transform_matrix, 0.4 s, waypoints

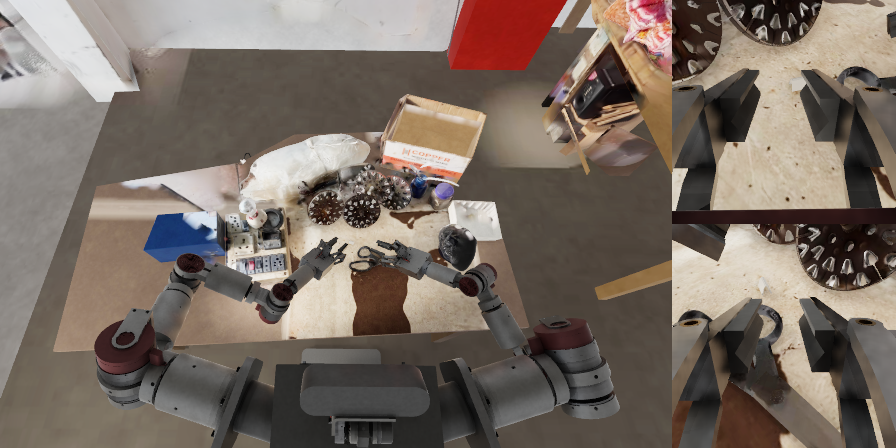R 428 -113 59, 52 66 -54, 79 -62 0, 27. L 441 19 61, 66 -46 -60, -56 -83 2, 30. Camera -2 38 1191, 42 0 -91, 0 -100 1
right matrix: 0.331 0.786 0.522 0.428 0.422 -0.618 0.663 -0.113 0.844 0.001 -0.536 0.059; gripper: 0.027
left matrix: 0.505 -0.561 0.656 0.441 -0.321 -0.828 -0.460 0.019 0.801 0.022 -0.598 0.061; gripper: 0.030

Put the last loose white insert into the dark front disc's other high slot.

right matrix: 0.331 0.787 0.521 0.428 0.421 -0.617 0.664 -0.113 0.844 0.000 -0.536 0.059
left matrix: 0.828 -0.334 0.451 0.459 -0.289 -0.943 -0.168 -0.020 0.481 0.009 -0.877 0.036
